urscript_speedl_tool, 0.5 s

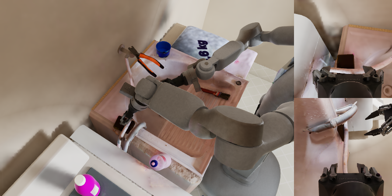R 25 918 625, -91 34 -23, -33 -94 -5, 54. L -103 880 468, -38 91 16, 39 0 92, 89. Camera 1001, 0 84 54, 100 0 0

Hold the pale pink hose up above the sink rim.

speedl(in_tool([0.001, 0.002, 0.002, -0.01, 0.00, 0.00]), a=5) # right
rq_move(116) # right
speedl(in_tool([0.002, -0.001, -0.010, 0.00, 0.01, 0.00]), a=5) # left
rq_move(28) # left
